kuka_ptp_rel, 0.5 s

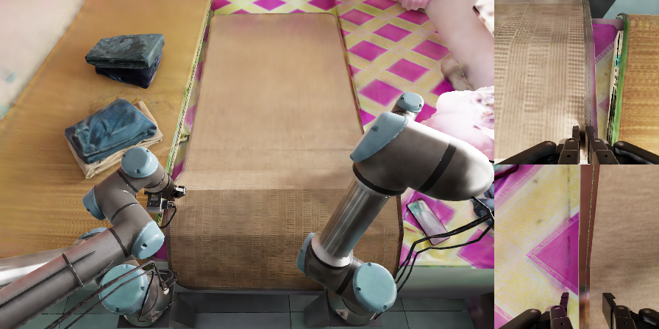R joints 56 -71 111 -130 -90 -32, 520 -519 70, 0 0 -100, 2 100 0, 41. L joints 43 -127 142 -112 -83 -45, 295 258 176, 18 0 -98, 2 100 1, 9. Camera -141 -6 1053, 54 1 -84, -1 -100 -1

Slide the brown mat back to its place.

R: PTP_REL {A1 -0.08, A2 0.09, A3 0.48, A4 -0.52, A5 0.01, A6 -0.10}
R: GRIP(32.5)
L: GRIP(0.1)
